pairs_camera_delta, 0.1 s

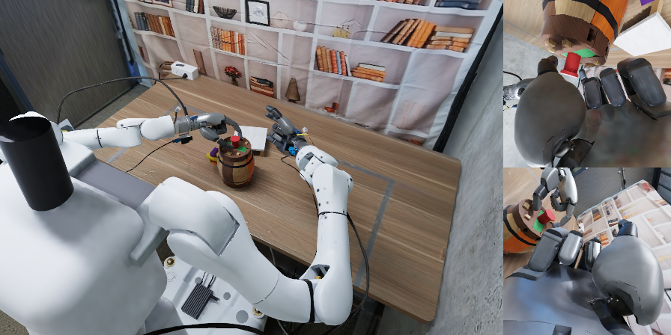R 51 -170 1026, -80 -59 13, -2 -19 -98, 48, tips -66 -135 233, -63 -195 232, -28 -136 138, -7 -141 132, 7 -152 120. L -61 -88 1143, 63 72 30, 46 -65 61, 48, tips -70 138 222, -70 198 222, -32 148 125, -15 158 120, 5 162 111. Camera 965, 0 -68 -73

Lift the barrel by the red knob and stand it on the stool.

R: position x=+0 y=+0 z=+0 grip=+3 thumb thumb_x=+0 thumb_y=-1 thumb_z=+0 index index_x=+0 index_y=+0 index_z=+0 middle middle_x=+0 middle_y=+0 middle_z=+0 | L: position x=+1 y=-1 z=+0 rotation rx=+0.1 ry=+0.3 rz=+0.2 grip=-46 thumb thumb_x=+7 thumb_y=+14 thumb_z=-3 index index_x=+7 index_y=-14 index_z=-2 middle middle_x=+0 middle_y=+0 middle_z=+0 little little_x=+0 little_y=+0 little_z=+0
